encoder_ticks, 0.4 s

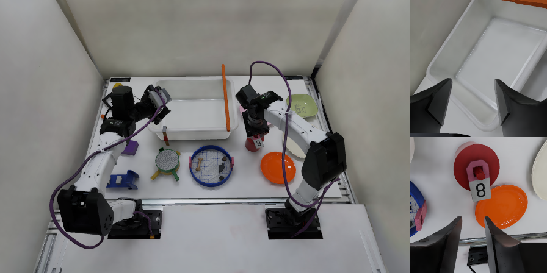R joints 30 97 84 -66 17 20, 297 -176 155, 32 -16 -93, 12 -97 20, 30. L joints -6 69 59 -13 36 40, 362 183 276, 68 -67 -31, -73 -55 -41, 57. Camera -201 36 959, 52 0 -85, -1 -100 0
2386,3148,3006,1299,2236,2270,30,1977,2835,2717,1898,2455,2503,57

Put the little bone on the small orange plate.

2549,3148,2996,1308,2347,2462,30,1977,2835,2717,1898,2455,2503,57
